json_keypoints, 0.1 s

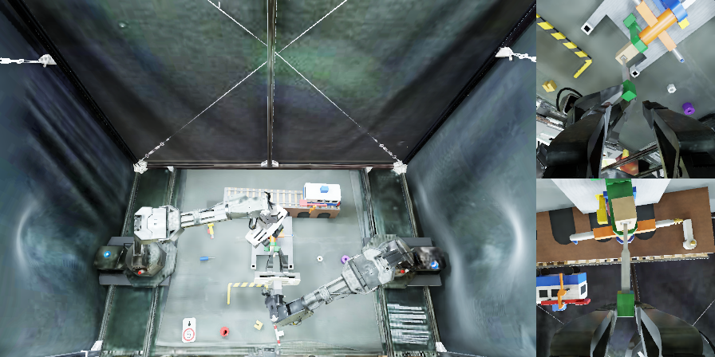R 1 -23 179, 97 2 -25, 2 99 14, 15. L 27 -5 235, -15 -7 -99, 74 -67 -7, 28. Camera -228 7 1228, 44 0 -90, 0 -100 0
{"right": {"points": [-115.0, -26.0, 209.3, 0.8, -40.8, 176.4, 1.4, -5.8, 181.5]}, "left": {"points": [46.0, 3.7, 353.6, 45.2, -21.1, 233.7, 9.6, 11.4, 236.9]}}

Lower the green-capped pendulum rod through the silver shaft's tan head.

{"right": {"points": [-115.8, -30.6, 204.2, 0.0, -36.3, 171.8, 0.2, -16.6, 175.0]}, "left": {"points": [46.0, 3.6, 353.5, 45.4, -21.3, 233.6, 9.4, 11.5, 236.9]}}
